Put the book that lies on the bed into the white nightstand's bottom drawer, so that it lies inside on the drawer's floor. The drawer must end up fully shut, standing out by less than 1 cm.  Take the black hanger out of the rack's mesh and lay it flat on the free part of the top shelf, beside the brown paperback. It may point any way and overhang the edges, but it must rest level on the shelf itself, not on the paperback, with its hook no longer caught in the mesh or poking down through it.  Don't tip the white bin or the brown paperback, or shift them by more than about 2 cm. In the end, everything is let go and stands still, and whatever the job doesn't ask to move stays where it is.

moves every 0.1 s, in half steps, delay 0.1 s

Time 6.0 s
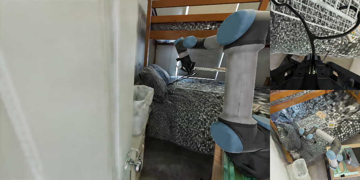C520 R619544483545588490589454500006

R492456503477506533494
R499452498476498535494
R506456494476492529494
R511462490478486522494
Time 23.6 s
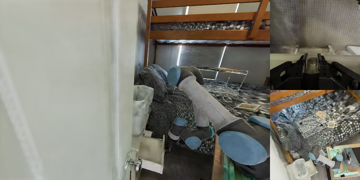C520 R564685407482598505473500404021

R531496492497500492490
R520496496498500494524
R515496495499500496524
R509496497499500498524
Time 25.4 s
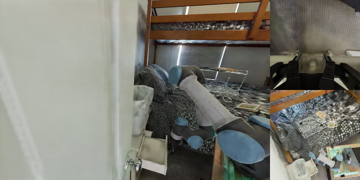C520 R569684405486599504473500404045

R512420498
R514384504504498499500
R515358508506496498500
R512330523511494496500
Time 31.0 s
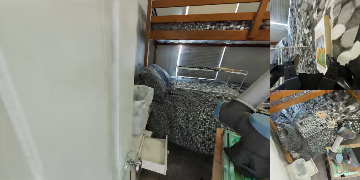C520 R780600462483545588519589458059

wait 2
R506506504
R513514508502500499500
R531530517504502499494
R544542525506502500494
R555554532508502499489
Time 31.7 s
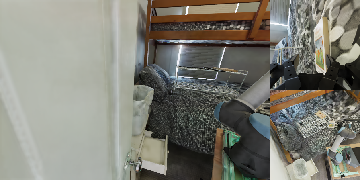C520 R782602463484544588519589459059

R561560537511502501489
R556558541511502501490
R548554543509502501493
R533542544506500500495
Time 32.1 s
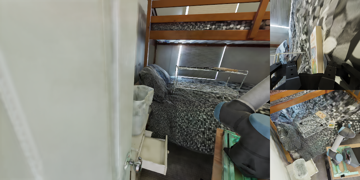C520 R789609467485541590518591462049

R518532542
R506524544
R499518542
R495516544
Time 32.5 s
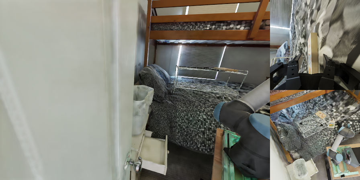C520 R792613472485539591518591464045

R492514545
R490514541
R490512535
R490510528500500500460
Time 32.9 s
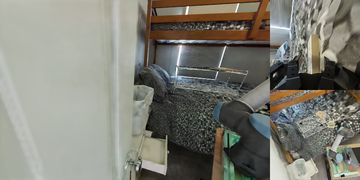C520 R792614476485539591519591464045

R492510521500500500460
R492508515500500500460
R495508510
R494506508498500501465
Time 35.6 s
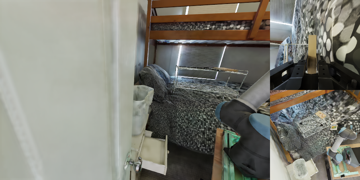C520 R777595453483541590521590463017

R331476364492486488490
R321480384491484486490
R312482402491482484490
R310484430488480483490
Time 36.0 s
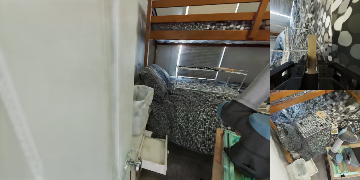C520 R758592436481545587528588461017

R311486451487478481490
R309488477487478481490
R308490494487476479490
R302492513484474478490
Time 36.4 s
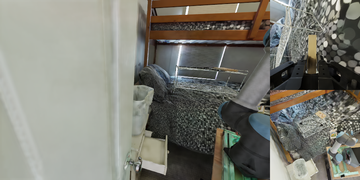C520 R735591429477551583538583460017

R297492529484474476490
R291494542484472476490
R289494549483472474490
R285494552483472474490
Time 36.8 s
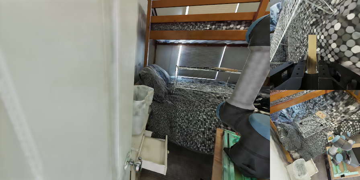C520 R712589432473558577550577459017

R285496552483472474490
R284496548483472474490
R284498542484472476490
R285500533484474478490
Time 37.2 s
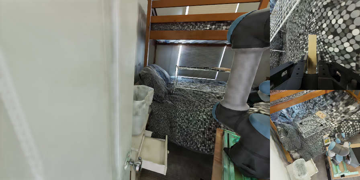C520 R686589439471566569562568461017

R286502527484476478490
R286504516487478479490
R288506509487478481490
R287508499490480482490
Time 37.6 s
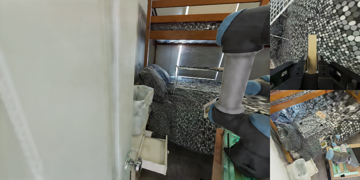C520 R661589443470573561572559464017

R288510490490482482490
R287512480491484484490
R288512471491486486490
R290514462494486487490
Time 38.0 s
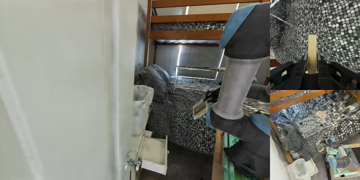C520 R636590443471578555579552467017

R289516454494488489490
R290518445494488489490
R290520439495490491490
R289520435495492491490
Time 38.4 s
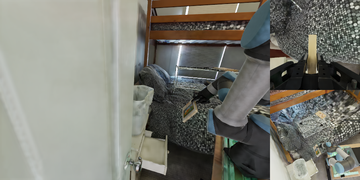C520 R611592438472581551583547470017

R290522432496492493490
R290522432496492493490
R290520432497492492490
R293522435497492492490
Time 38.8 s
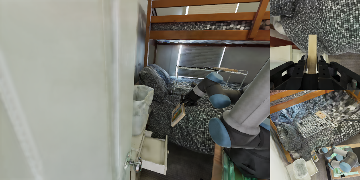C520 R586595430473584547585543472017

R296524437498492494490
R317542444499492498490
R337560453500494500490
R375590465502496506490
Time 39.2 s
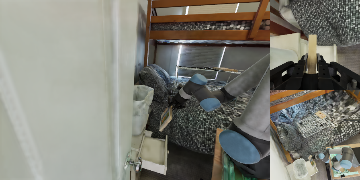C520 R562598423474585545588541474017

R404616477503496509490
R435628488504498513490
R456634494505498515490
R473612496504500513490
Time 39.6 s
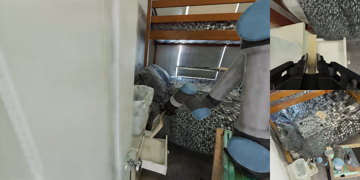C520 R549611421471584545587543476017

R484590497503500509490
R492560496502500506490
R497536497
R497518497
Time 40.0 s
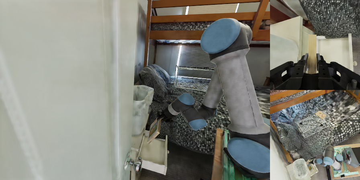C520 R546623420467582546585548476017

R499508498
R499502498
hold
hold
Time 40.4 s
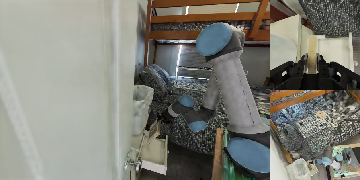C520 R546625420467582546585548476017

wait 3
R497508499
R496520501501500502490
R492550501502500506490
R489578504503500508490
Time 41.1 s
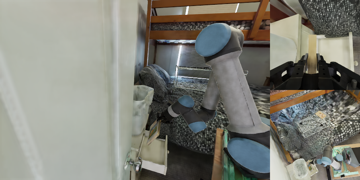C520 R546625420466582546584548476017

R482604504503500509490
R481624506504500511490
R479628507503500509490
R479628507503500509490
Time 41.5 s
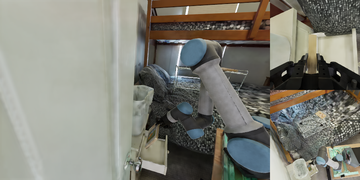C520 R544636420463580547583551477017

R478626505503500508490
R478624505503500508490
R478622505503500508490
R479620507503500508490
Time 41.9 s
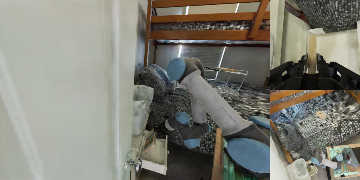C520 R542651421460578548581555478017

R481600506502500506490
R485580505
R489560504500500500514
R489546506499500496510
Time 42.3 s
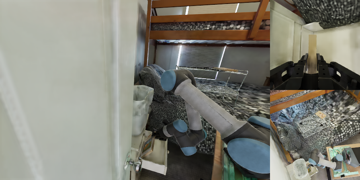C520 R539663422459577549579557478017

R496544506494498489518
R501548504490498482518
R507550502484494478525
R511552501480494477514
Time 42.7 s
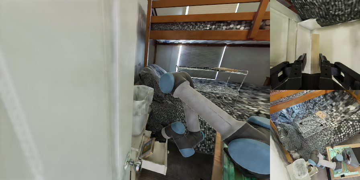C520 R539669422461579547581554477030

R510552499477492476520
R510552499475492477517
R508554499474492477520
R506554500474492479517
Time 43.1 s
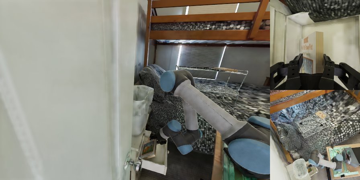C520 R540675421468587538587543475045

R503550501474492479521
R499548503474492479517
R497544503474494479521
R495542504474494477518
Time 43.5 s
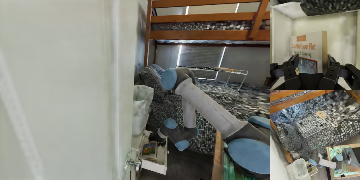C520 R540682421475593527591532474062

R496538501475494477519
R498536501475494477515
R504528501480496479510
R508522499483498480507
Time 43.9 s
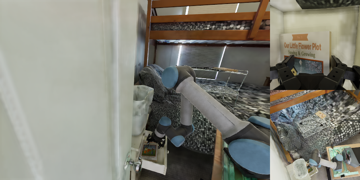C520 R540687420483597516594521473080

R508514499489498487500
R507508502493500492500
R503504503496500495500
R501502504
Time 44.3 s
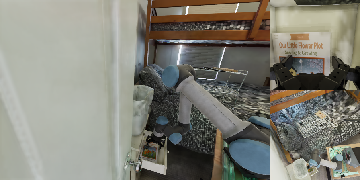C520 R541689420489599510595513473084

R499500504
R499500504
R499498504
hold
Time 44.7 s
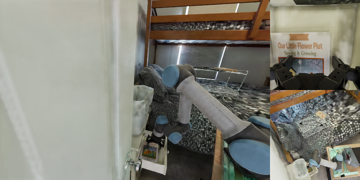C520 R541689420490599510596512473084

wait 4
R502490499
R504480499500504500500
R509450497498510501487
R517424494498518501487
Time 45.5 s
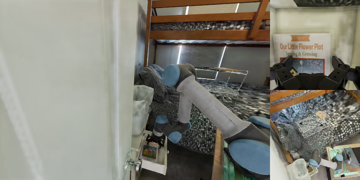C520 R541687421490599510595512472084

R528404491496530501478
R539394485494542502478
R551406477492556503482
R562420471491568503487
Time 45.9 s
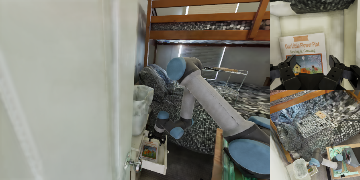C520 R544677420491599510592512462069

R575442460489582504490
R584460455487592504493
R592474448485600507493
R596482447485606507495
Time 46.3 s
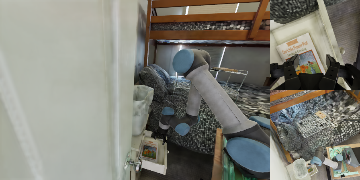C520 R552669416492599509575512435058

R598488445485610507495
R598492445485610507500
R587506450485606507500
R576520456485602507500
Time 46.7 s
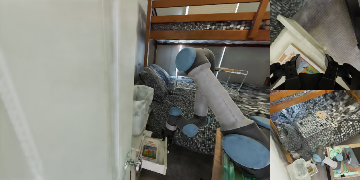C520 R563668410493600506539509408053

R556548465487592504500
R539572472487586504500
R519592481489576504500
R506606487489568506500
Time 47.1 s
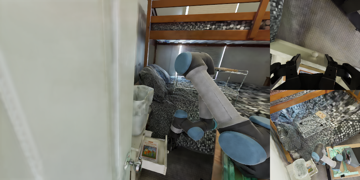C520 R571672407492600504500504400052

R486590496494552508500
R473572502495536510500
R456548508498522513500
R445528512501512516500
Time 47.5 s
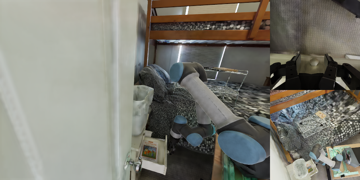C520 R570682406490599503477501403052

R423516517503506522500
R408510522506502525500
R394508524508502529500
R385506527508500529500
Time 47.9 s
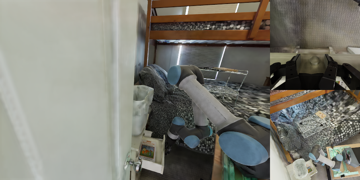C520 R562685409482598505473500404052

R381504529508500529500
R380504527507500527500
R378504527506500525500
R378504527506500525500
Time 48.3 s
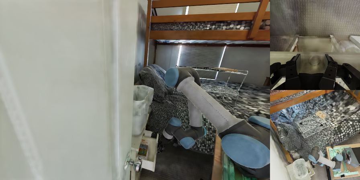C520 R546685413470595509473501404052

R378504527506500525500
R378502527506500523500
R389502526504498520500
R398502523503498516500
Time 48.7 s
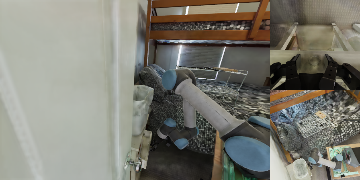C520 R534685417462592512473501404052

R417502517501498510500
R433504514500500506500
R450504508
R463504504
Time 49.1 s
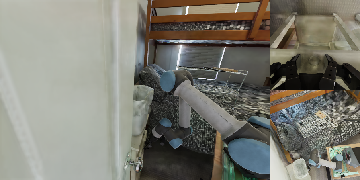C520 R522685420457589513473501404052

R473504502
R479504501
R485504499
R489504499
